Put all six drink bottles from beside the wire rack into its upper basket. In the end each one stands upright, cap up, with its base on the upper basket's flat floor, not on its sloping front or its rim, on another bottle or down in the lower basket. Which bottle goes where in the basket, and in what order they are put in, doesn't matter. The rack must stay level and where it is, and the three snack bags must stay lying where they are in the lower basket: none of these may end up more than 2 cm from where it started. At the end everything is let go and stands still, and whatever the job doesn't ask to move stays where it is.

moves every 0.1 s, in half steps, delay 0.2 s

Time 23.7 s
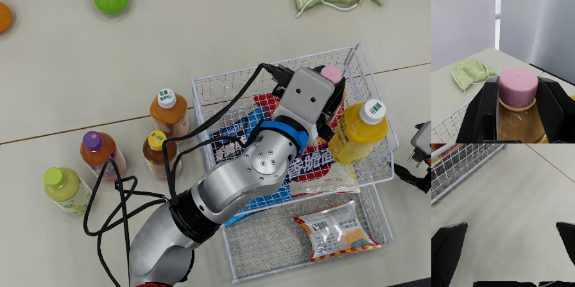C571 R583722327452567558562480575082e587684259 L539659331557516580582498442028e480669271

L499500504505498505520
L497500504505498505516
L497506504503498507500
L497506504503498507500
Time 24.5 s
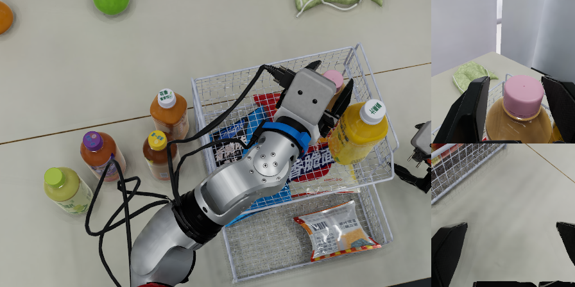C571 R583722327452567558562480575082e587684259 L539658332556514581582499443046e480669271

hold
hold
hold
hold
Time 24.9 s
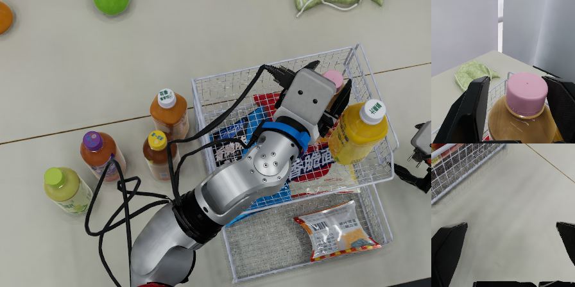C571 R583722327452567558562480575082e587684259 L539659332556514582583500444046e479670270

L491500482500502500500
L483500464500504500500
L464502448498506500500
L451504443498508500500
L441504441498508500500
L469502455500508498500
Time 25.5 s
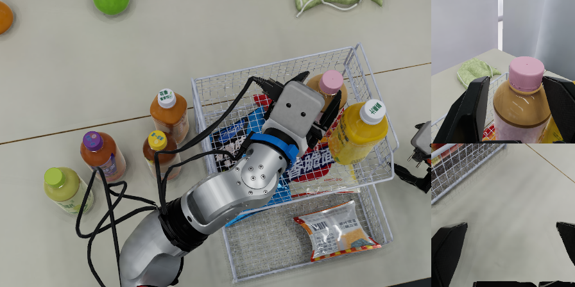C571 R583722327452567558562480575082e587684259 L532660326557515581582501443046e474672269

L463504464500506498500
L447510469
L432516465
L457508473
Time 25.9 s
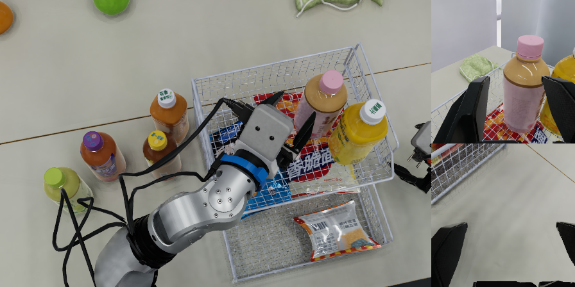C571 R583722327452567558562480575082e587684259 L523661320557515581581502442046e465676265

L456508477
L446514477
L423520478
L455508481
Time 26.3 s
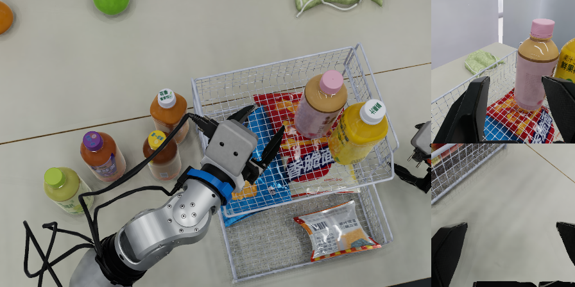C571 R583722327452567558562480575082e587684259 L512664316558516580581501442046e456679259

L455504482501500496500
L442510484
L422518484500496498500
L449508488
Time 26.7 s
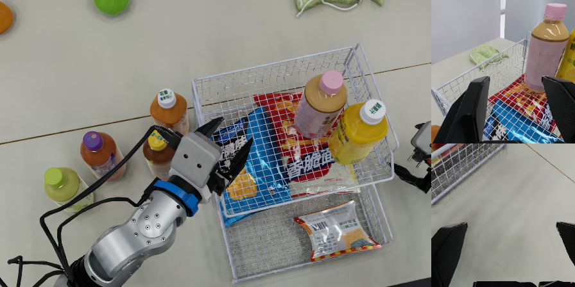C571 R583722327452567558562480575082e587684259 L502668313558516580581500441046e449681250

L449504489504498499500
L439510487504496499500
L421520486502494500500
L445508491
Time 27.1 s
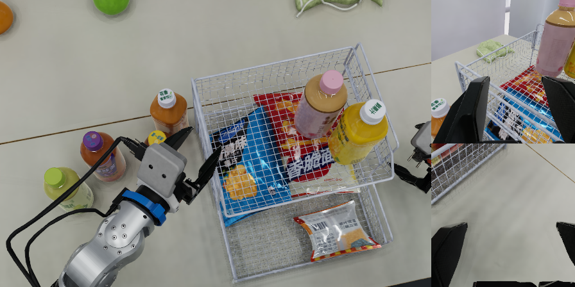C571 R583722327452567558562480575082e587684259 L491671311557516581582499443046e444682241

L442504492504496499500
L433512488502494498500
L415520487502490498500
L442508492502494498500e498506469
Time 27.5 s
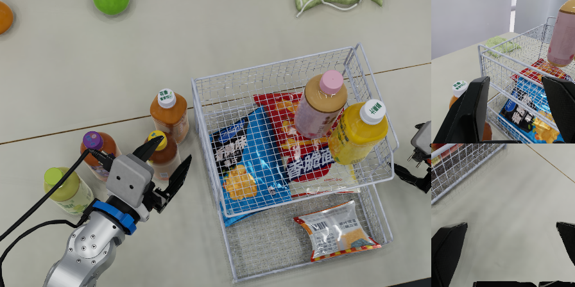C571 R583722327452567558562480575082e587684259 L481675309555516582583499444046e442682233

L440508492504494501500
L433514488502494500500
L416524483500490500500
L439510489502492500500
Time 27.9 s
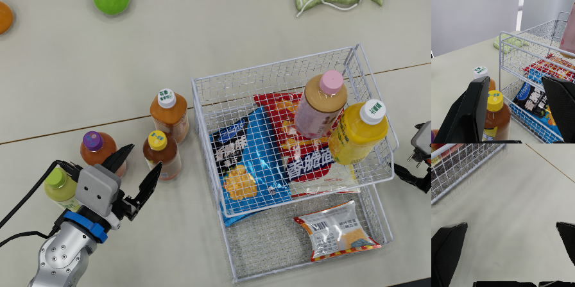C571 R583722327452567558562480575082e587684259 L470678307553515584585498447046e441683226

L439512487502494502500
L434518484502494502500
L416526481500490502500
L440514486502492500500
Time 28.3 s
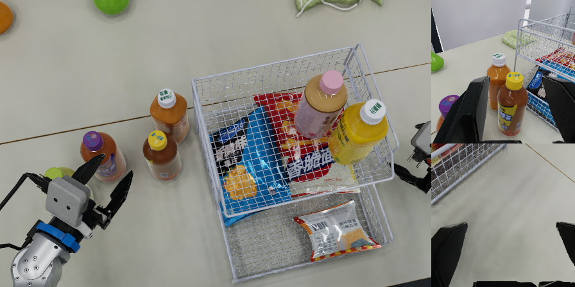C571 R583722327452567558562480575082e587684259 L460681305550515585586499450046e441683222

L440514486502492500500
L434520482500492500500
L427526479500490500500
L442520482500492500500
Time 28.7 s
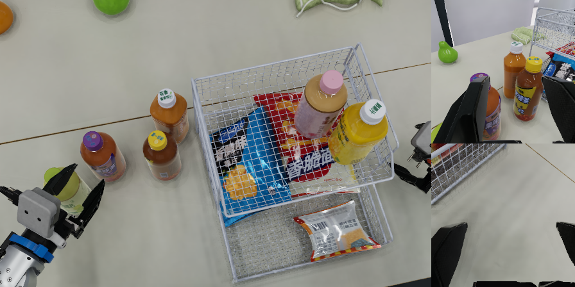C571 R583722327452567558562480575082e587684259 L449685302546514587588499453046e441684219

L450516484500492500500
L456514485500494500500
L460512486
L466510489498494500500
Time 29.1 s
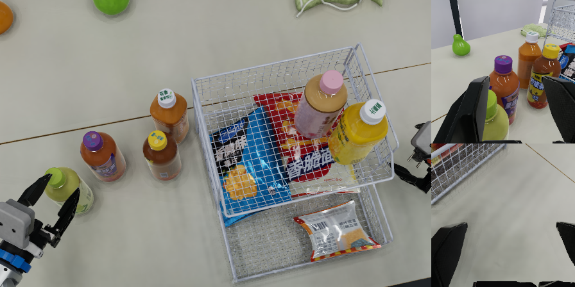C571 R583722327452567558562480575082e587684259 L440688300543514589590500457046e441684218

L471506490
L477506491
L479504492
L481502492502496500500
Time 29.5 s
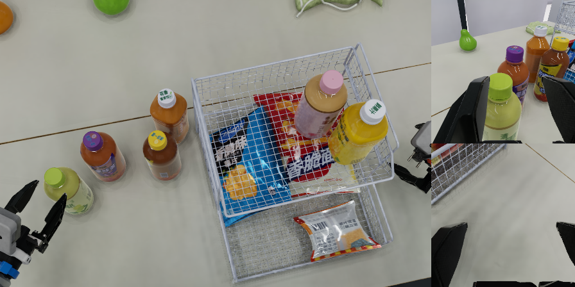C571 R583722327452567558562480575082e587684259 L436690299541514590591499459046e442684219

L481504492
L483504492
L485504493
L493500496
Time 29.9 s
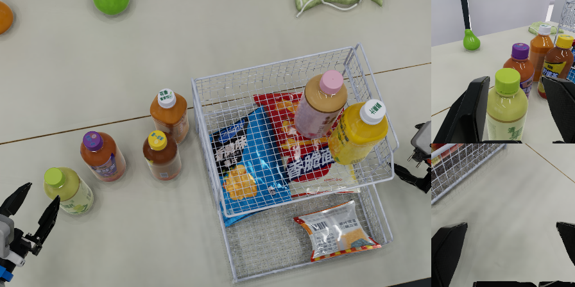C571 R583722327452567558562480575082e587684259 L433691298540514591592499460046e442684219

L496498497
hold
L496500497
L497500495
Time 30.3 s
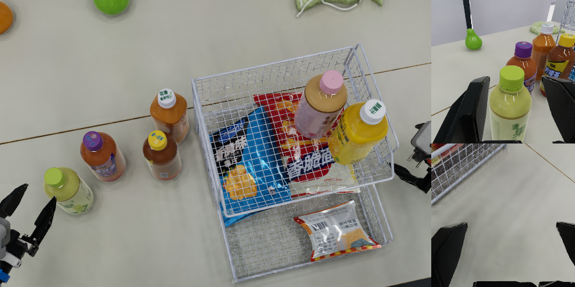C571 R583722327452567558562480575082e587684259 L432691298540514591592500460046e442684219

L498500498
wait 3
L509514518
L517530538
L520542553
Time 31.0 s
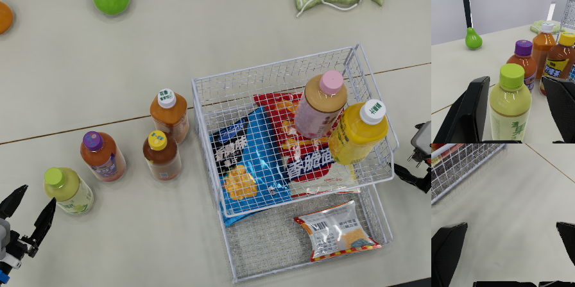C571 R583722327452567558562480575082e587684259 L433691298540513591591499460046e442685221

L520546551
L514532533
L509522518495500503495
L506514511496500501495
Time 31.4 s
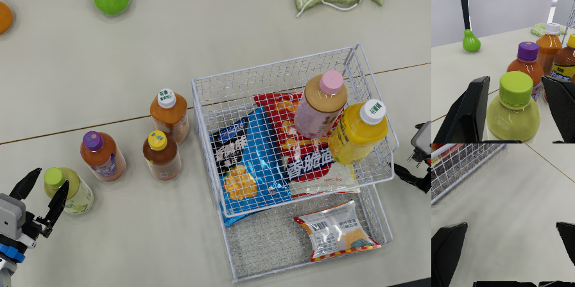C571 R583722327452567558562480575082e587684259 L436696307540512591592499460046e443687226

L506510509498500500460
L505508505498500500460
L504508503498500500472
L504506503498500502473
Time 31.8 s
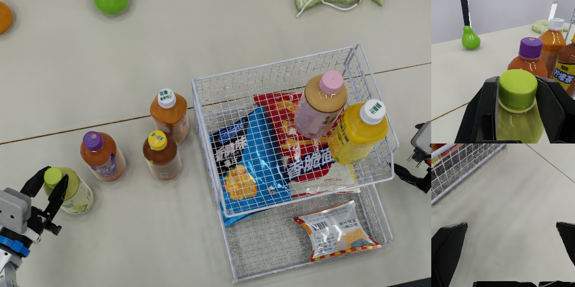C571 R583722327452567558562480575082e587684259 L436697308540513591592499460028e444688228

L504506503498500502473
L505496503
L506484501
L509458498498504500490
L511434494
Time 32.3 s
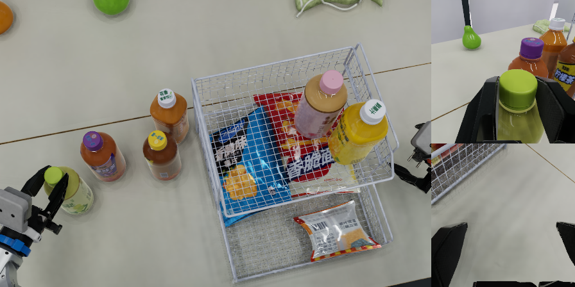C571 R583722327452567558562480575082e587684259 L436697308539515591592499461028e443687227

L509436496506504499490
L508452502510504500490
L504472503509502498490
L500476502508500500490
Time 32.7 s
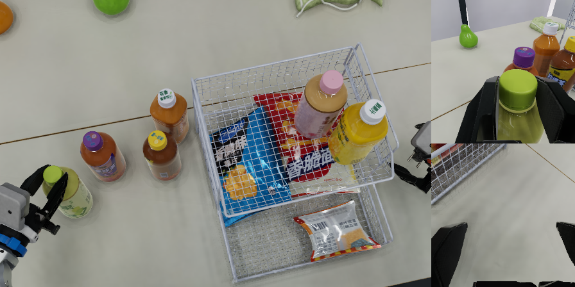C571 R583722327452567558562480575082e587684259 L438692307541518590591498459028e442685226

L500476502508500500490
L500476502510502500490
L500480502508502500490
L500486502
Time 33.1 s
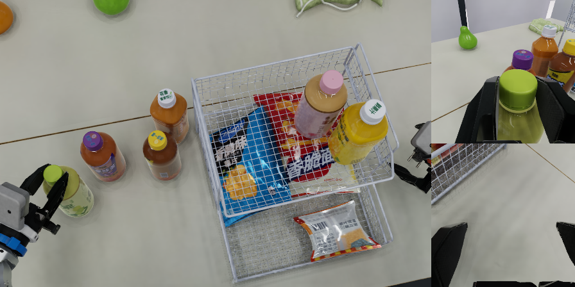C571 R583722327452567558562480575082e587684259 L438691307541517590591498459028e442684226

L500492502
L500496500
hold
hold
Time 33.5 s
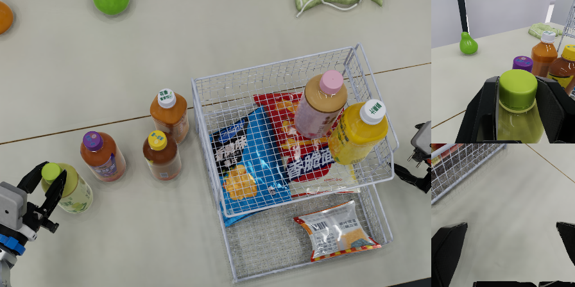C571 R583722327452567558562480575082e587684259 L438689307541514590591499459028e441684226

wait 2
L509472496500502502490
L518442490500504502490
L538408483500510500490
L553392482498514498490
